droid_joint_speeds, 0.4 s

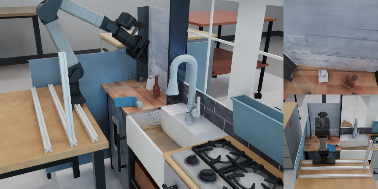R joints 1 70 42 -10 -1 -1, 338 8 162, 78 3 -62, 4 -100 1, 74. Camera -195 -1178 534, 38 84 -38, 91 -41 0

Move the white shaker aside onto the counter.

[0.02, 0.22, -0.32, 0.59, -0.04, -0.03, 0.00]
